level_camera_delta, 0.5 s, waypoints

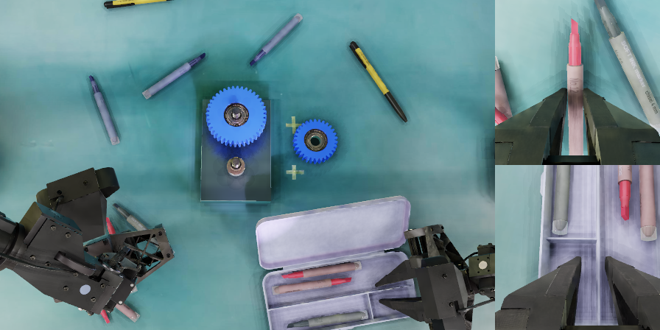R 209 787 -14, -67 73 -13, -18 1 98, 16. L -163 784 39, -10 97 22, 93 2 36, 10. Camera 804, 2 98 21, 100 -2 0

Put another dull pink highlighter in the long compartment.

R501503503500501499499 L503459497498501498490
